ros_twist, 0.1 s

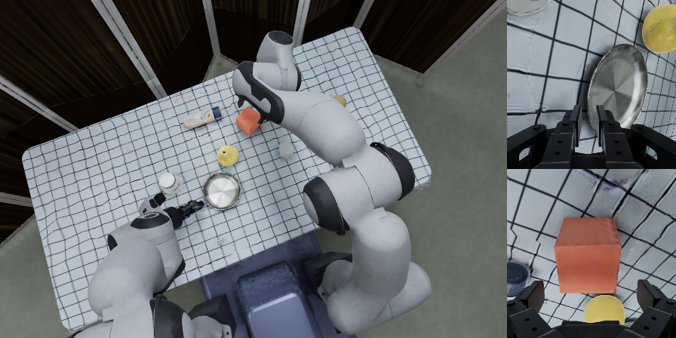R 640 -163 103, -17 34 -93, -89 -46 0, 85. L 410 119 50, 18 -65 -74, 19 -71 68, 15. Camera 230 -14 1199, 20 -8 -98, -36 -93 0

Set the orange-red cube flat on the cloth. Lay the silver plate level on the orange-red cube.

right_twist: {linear: {x: 0.000, y: 0.005, z: 0.000}, angular: {x: 0.00, y: 0.00, z: 0.00}}
right_gripper: {position: 0.085}
left_twist: {linear: {x: 0.000, y: 0.000, z: 0.000}, angular: {x: 0.00, y: 0.00, z: 0.00}}
left_gripper: {position: 0.015}
